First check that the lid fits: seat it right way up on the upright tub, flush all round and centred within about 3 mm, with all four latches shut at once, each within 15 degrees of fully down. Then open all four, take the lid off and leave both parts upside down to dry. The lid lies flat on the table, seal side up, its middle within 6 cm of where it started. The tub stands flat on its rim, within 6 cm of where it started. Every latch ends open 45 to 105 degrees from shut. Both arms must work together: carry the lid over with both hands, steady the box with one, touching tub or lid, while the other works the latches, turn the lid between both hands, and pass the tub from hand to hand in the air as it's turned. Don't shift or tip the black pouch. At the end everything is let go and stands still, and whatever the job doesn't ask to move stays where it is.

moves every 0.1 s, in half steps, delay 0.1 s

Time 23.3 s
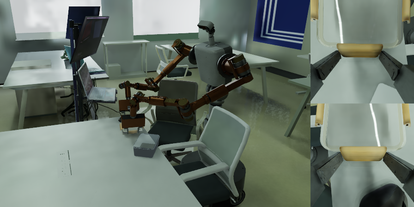C520 R451712746509586450402500482064e499673840 L461712691494592538598499518064e542638626

R520474469500506500500 L508476465500506500500
R540450435500510500500 L517452433500512500500
R547440421500512500500 L520442416498514501500
R547442424500512500500 L520442416500512500500
R547440424498514501500 L517440420500514500500
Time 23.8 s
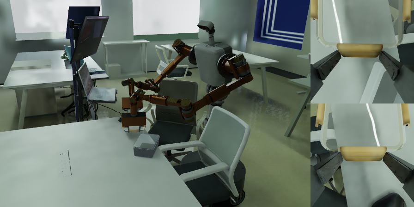C520 R459702733506586450401501490064e500673832 L465702678497592538599499510064e544635617

R546440422498514501500 L519440421500514500500
R533462446500508500500 L513460445500508500500
R519482467500504500500 L506482467498504501500
R514490478e520502469 L506492477500504500500
R516490477500504500500e522502468 L506492477500504500500
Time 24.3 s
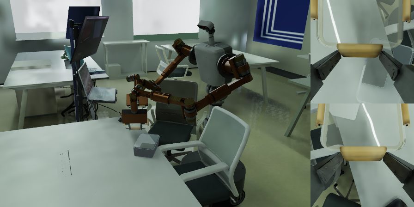C520 R467692720501586449400500498064e503671820 L468692664500592539600499502064e547630606

R515490475 L507490475500506500500
R516492477500504500500 L506490477
R515490475 L505490475501504502500
R512494482500504500500 L505492482
R511496480e517500479 L506498481498504501500
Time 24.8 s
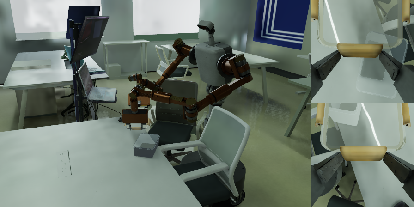C520 R471689713499586449400500502064e507671813 L470689658501592539600500498064e548629603

R514500478500504500500e520500476 L507502478500504500500
R516500474500506500500 L506500474500506500500
R515502475 L506500474
R516502477500504500500 L506502477500506500500
R515500475 L506502477
